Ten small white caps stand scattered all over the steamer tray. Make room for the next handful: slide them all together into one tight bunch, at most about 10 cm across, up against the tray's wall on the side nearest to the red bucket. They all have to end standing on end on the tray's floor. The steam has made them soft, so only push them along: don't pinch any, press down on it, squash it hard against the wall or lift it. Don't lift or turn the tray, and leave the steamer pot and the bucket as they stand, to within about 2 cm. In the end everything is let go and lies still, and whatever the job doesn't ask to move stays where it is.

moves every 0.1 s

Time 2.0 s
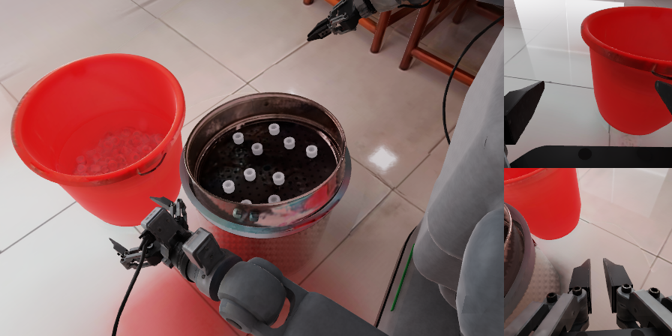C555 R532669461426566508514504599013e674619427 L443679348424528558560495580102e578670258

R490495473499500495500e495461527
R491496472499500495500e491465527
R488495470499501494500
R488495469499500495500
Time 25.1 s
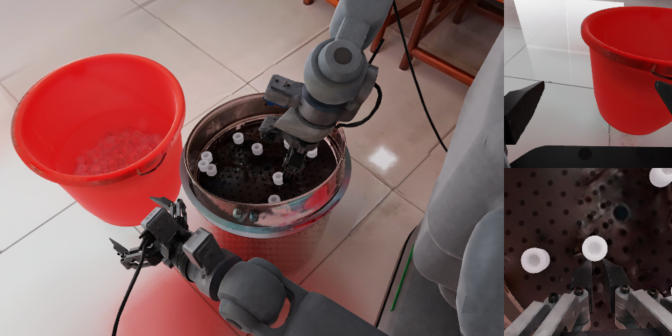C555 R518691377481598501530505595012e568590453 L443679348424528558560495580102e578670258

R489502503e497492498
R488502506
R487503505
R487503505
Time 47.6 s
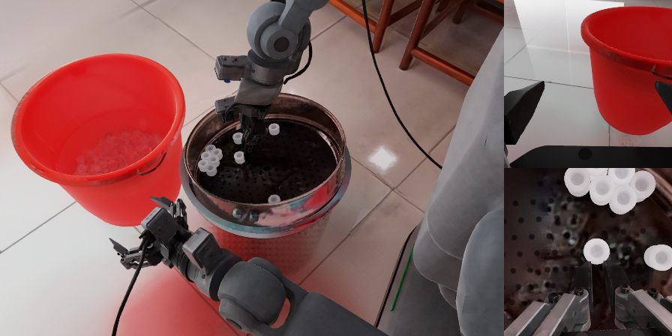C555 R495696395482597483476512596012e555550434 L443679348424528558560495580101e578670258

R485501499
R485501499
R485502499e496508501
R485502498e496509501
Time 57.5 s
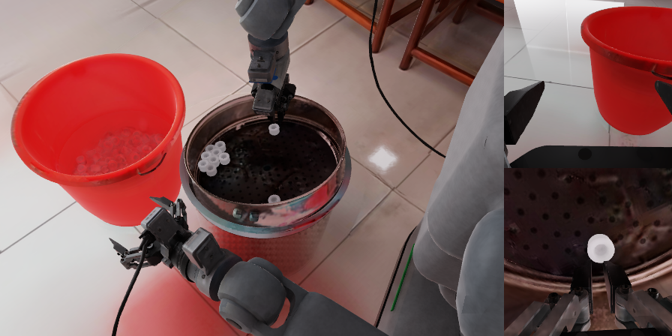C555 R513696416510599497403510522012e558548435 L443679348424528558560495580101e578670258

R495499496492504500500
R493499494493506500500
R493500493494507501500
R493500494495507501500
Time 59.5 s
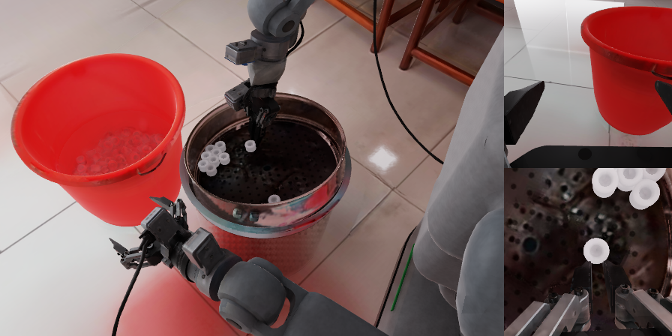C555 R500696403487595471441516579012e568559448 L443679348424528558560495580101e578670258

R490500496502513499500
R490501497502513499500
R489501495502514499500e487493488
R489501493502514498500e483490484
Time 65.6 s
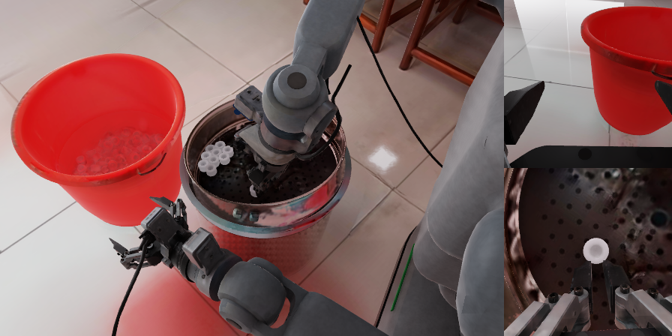C555 R506692369485599508567504574012e552596442 L443679348424528558560495580101e578670258

R489503511502501499500
R489503511
R489502511501500499500
R489502512
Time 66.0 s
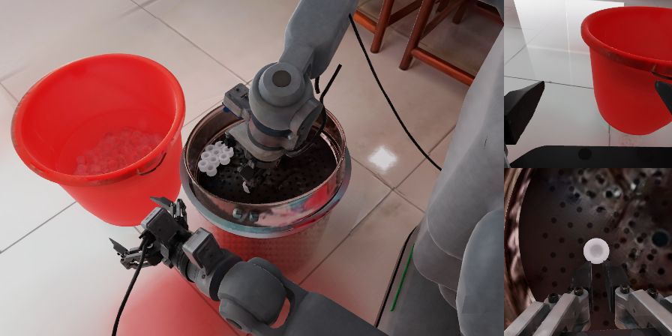C555 R502693372487599509567502574012e552596442 L443679348424528558560495580101e578670258

R488502512501501499500
R489502512
R488502511502500500500
R489502511
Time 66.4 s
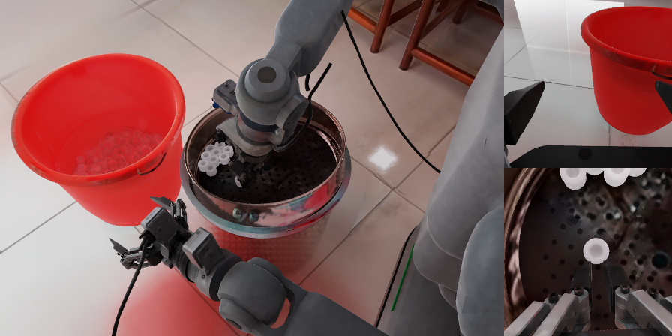C555 R498694376488599510567501574012e552596442 L443679348424528558560495580101e578670258

R489502511
R488502512
R488502513502500500500
R488502513
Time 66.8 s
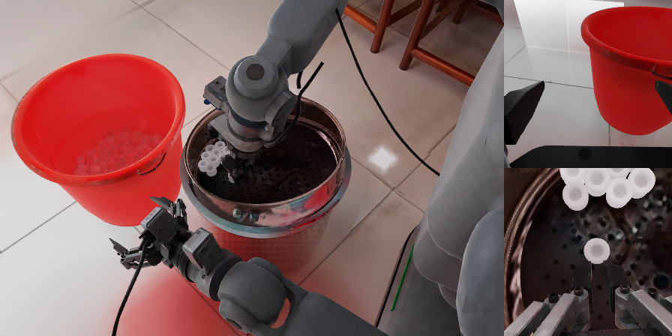C555 R494695379488599511567500574012e552596441 L443679348424528558560495580101e578670258

R488502512
R489502512
R489502512
R489502512
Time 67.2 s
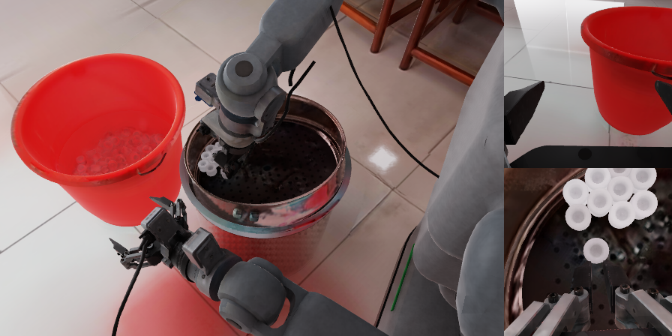C555 R490695382488599511566500575012e552596441 L443679348424528558560495580101e578670258

R489502512501501499500
R491502511
R493501508
R499499502501500500506
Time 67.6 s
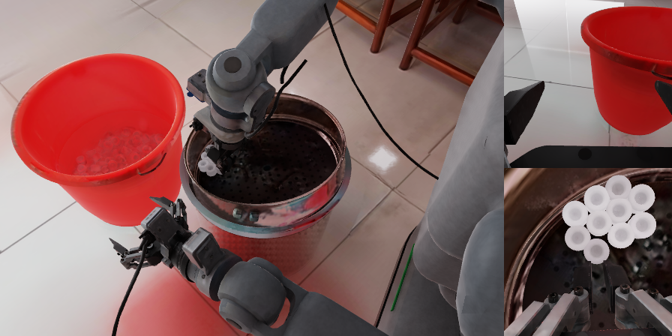C555 R487696386489599512567499574013e551595441 L443679348424528558560495580101e578670258

R503498498501500500506
R506477494500500500505
R508457493
R501467495
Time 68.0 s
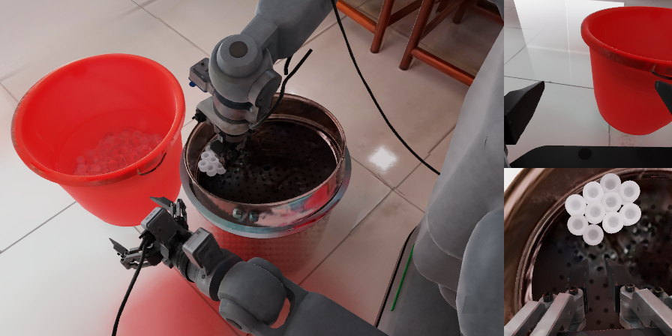C555 R490686383489599512567498574018e552592442 L443679348424528558560495580101e578670258

R499489498
hold
hold
R500485510500501505540
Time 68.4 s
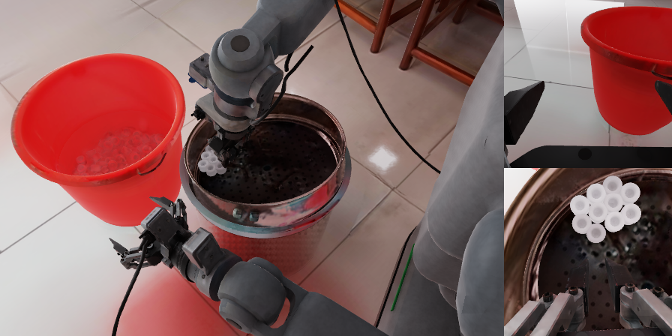C555 R490684383488598512567499574024e553591443 L443679348424528558560495580101e578670258

R499470519499502510540
R497460523498502512540
R498461521497501511540
R498461521497501509540
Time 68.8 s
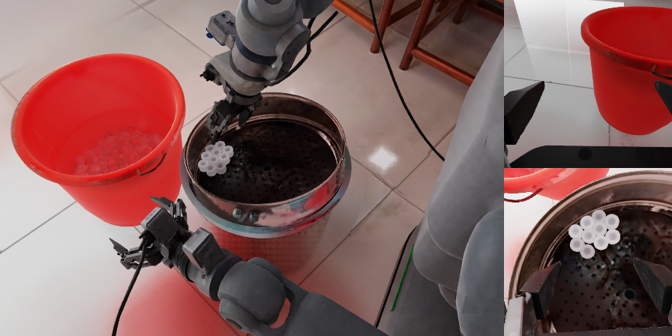C555 R489671393474596509569512572081e565586452 L443679348424528558560495580101e578670258

R498461521496501508528
R497476512497501505513e521500510
R499492504e506505503
R501500498
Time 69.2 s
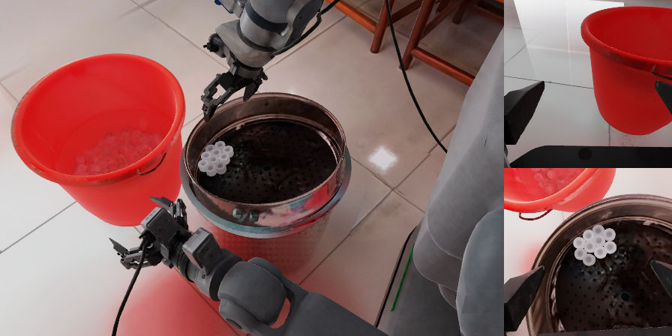C555 R489663397469595507569518570101e573585456 L443679348424528558560495580101e578670258

hold
hold
hold
hold
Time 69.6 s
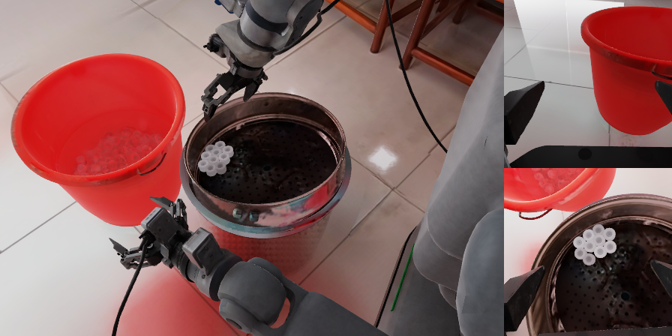C555 R489663397469595507569518570101e573585456 L443679348424528558560495580101e578670258

hold
hold
hold
hold
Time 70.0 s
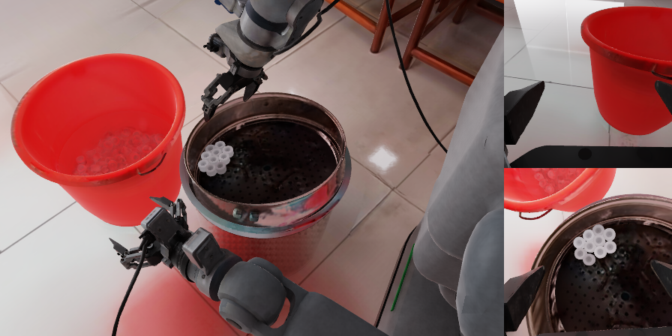C555 R489663397469595507569518570101e573585456 L443679348424528558560495580101e578670258

hold
hold
hold
hold
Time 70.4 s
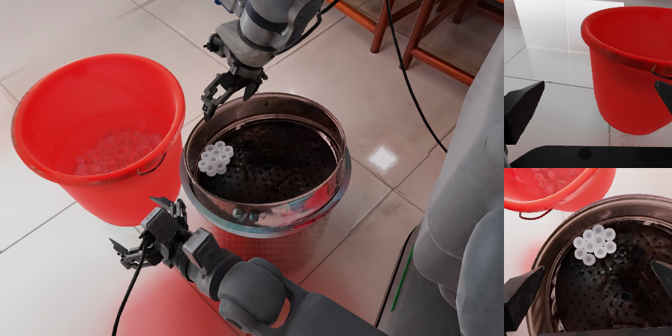C555 R489663397469595507569518570101e573585456 L443679348424528558560495580101e578670258

done
